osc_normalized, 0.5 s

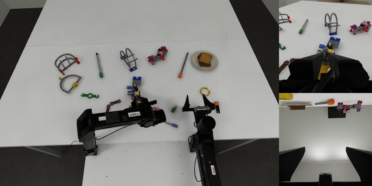R 239 -300 111, 100 2 7, -3 100 3, 88. L 234 28 140, 89 24 -38, 26 -96 1, 12. Camera -170 9 908, 49 0 -87, -3 -100 -2

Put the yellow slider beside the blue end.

[0.000, 0.000, 0.000, 0.000, 0.000, 0.000, -1.00, 0.264, -0.338, -0.097, 0.014, -0.030, -0.093, 1.00]
